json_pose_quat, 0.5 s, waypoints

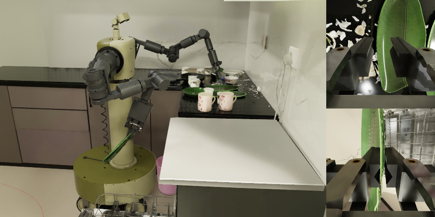R 176 -494 810, -37 4 -93, 92 -7 -38, 5. L 674 371 913, 32 -36 -87, 18 -88 43, 23. Camera 480 -1775 1431, -10 93 -34, 99 11 0
{"right": {"position": [0.176, -0.494, 0.810], "rotation": [0.145, -0.721, -0.666, 0.125], "gripper": 0.005}, "left": {"position": [0.674, 0.371, 0.913], "rotation": [0.207, 0.960, 0.124, 0.142], "gripper": 0.023}}

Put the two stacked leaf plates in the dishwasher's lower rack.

{"right": {"position": [0.139, -0.511, 0.619], "rotation": [0.121, -0.699, -0.693, 0.125], "gripper": 0.000}, "left": {"position": [0.674, 0.370, 0.913], "rotation": [0.209, 0.960, 0.123, 0.142], "gripper": 0.024}}
